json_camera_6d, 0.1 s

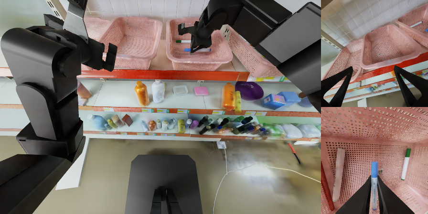R 155 -276 487, -16 18 97, 2 -98 18, 12. L -188 -188 300, 0 -62 78, 91 33 26, 99. Base. Camera 338, 0 -50 -87
{"right": {"position": [0.155, -0.276, 0.487], "rotation": [-0.986, -0.045, -0.159, 0.015, -0.983, 0.184], "gripper": 0.012}, "left": {"position": [-0.188, -0.188, 0.300], "rotation": [0.422, -0.708, -0.567, 0.907, 0.332, 0.260], "gripper": 0.099}, "base": [0.000, 0.000, 0.000]}

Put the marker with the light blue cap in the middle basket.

{"right": {"position": [0.156, -0.276, 0.492], "rotation": [-0.984, -0.057, -0.167, 0.023, -0.980, 0.199], "gripper": 0.000}, "left": {"position": [-0.188, -0.188, 0.300], "rotation": [0.422, -0.708, -0.567, 0.907, 0.332, 0.260], "gripper": 0.099}, "base": [0.000, 0.000, 0.000]}
